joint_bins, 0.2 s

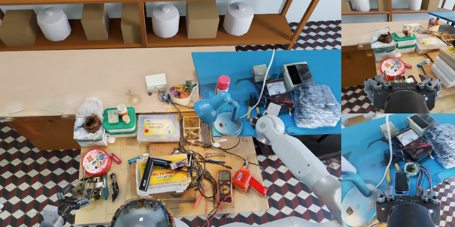R joints -100 -16 58 100 140 -22 48, 532 -509 280, 48 -27 -84, -48 -88 1, 68. L joints 134 -52 -69 -135 -46 16 10, 293 324 200, 78 -22 -59, -26 -97 3, 101. Camera -7 -47 1363, 49 -3 -87, -5 -100 1

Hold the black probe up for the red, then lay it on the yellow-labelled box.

151 134 130 131 163 90 156 174 128 128 128 128 128 128 128 255
